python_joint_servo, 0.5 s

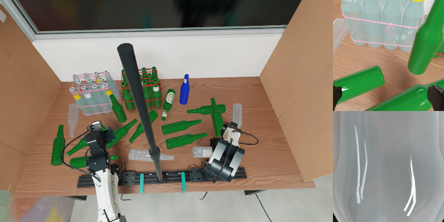R joints -33 72 32 -59 -8 59, 121 -304 52, -6 18 -98, -100 4 7, 62. L joints 16 20 26 -32 -1 -1, 215 319 211, 86 28 -43, 30 -95 -1, 90. Camera -200 -23 1008, 55 -1 -84, -4 -100 -1
right.servo_j([-0.569, 1.250, 0.560, -1.028, -0.145, 1.038])
right.gripper.move(0.062)
left.servo_j([0.275, 0.341, 0.447, -0.557, -0.024, -0.012])
left.gripper.move(0.090)

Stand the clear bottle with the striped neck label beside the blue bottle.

right.servo_j([-0.531, 1.177, 0.753, -1.138, -0.136, 1.006])
right.gripper.move(0.021)
left.gripper.move(0.091)
